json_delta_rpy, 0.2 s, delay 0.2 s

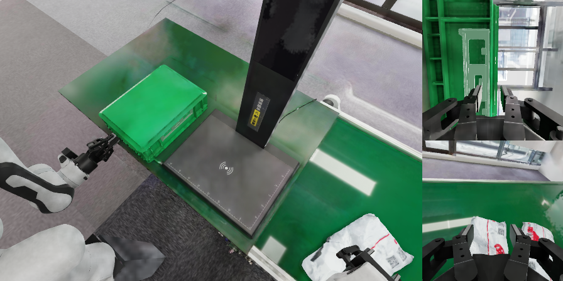R 502 -371 299, 75 -44 -50, -36 -90 26, 52. L 352 518 105, 100 1 -1, 1 1 100, 28. Camera 278 -47 878, 36 29 -89, 62 -78 0

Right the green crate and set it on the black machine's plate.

{"left": {"position": {"x": 3.9, "y": 1.1, "z": -0.7}, "rotation": {"roll": 0.0, "pitch": 0.0, "yaw": -0.9}}}
